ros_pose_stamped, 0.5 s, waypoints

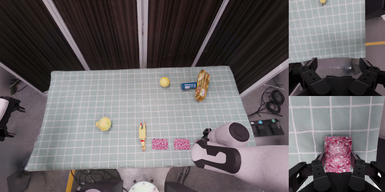R 317 -303 22, -1 1 -100, -100 -9 1, 51. L 310 498 308, 1 1 -100, -100 2 -1, 85. Camera 193 8 889, 41 3 -91, 7 -100 0
right_pose: {position: {x: 0.3173, y: -0.3028, z: 0.0224}, orientation: {x: -0.739, y: 0.673, z: 0.006, w: 0.000}}
right_gripper: {position: 0.0507}
left_pose: {position: {x: 0.3096, y: 0.4978, z: 0.3081}, orientation: {x: -0.701, y: 0.714, z: -0.002, w: 0.006}}
left_gripper: {position: 0.0849}

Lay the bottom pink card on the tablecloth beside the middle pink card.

right_pose: {position: {x: 0.3227, y: -0.3041, z: 0.0173}, orientation: {x: -0.735, y: 0.678, z: 0.001, w: 0.000}}
right_gripper: {position: 0.0376}
left_pose: {position: {x: 0.3097, y: 0.4981, z: 0.3078}, orientation: {x: -0.700, y: 0.714, z: -0.002, w: 0.006}}
